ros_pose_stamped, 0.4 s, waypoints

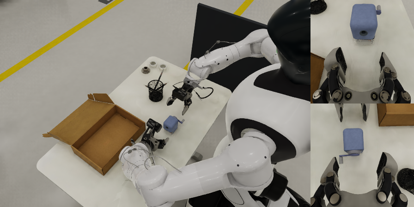R 399 -68 105, 10 73 -68, 99 -11 2, 88. L 398 72 43, -5 -91 -41, -100 5 0, 76. Camera 47 666 1126, 35 -54 -77, -84 -54 0
right_pose: {position: {x: 0.3986, y: -0.0676, z: 0.1053}, orientation: {x: -0.681, y: -0.614, z: -0.304, w: 0.258}}
right_gripper: {position: 0.0879}
left_pose: {position: {x: 0.3984, y: 0.0717, z: 0.0428}, orientation: {x: 0.579, y: -0.610, z: 0.374, w: 0.392}}
left_gripper: {position: 0.0763}

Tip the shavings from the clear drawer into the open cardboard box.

right_pose: {position: {x: 0.3912, y: -0.0576, z: 0.0942}, orientation: {x: -0.661, y: -0.636, z: -0.288, w: 0.274}}
left_pose: {position: {x: 0.3977, y: 0.0720, z: 0.0423}, orientation: {x: 0.578, y: -0.611, z: 0.372, w: 0.392}}
left_gripper: {position: 0.0760}
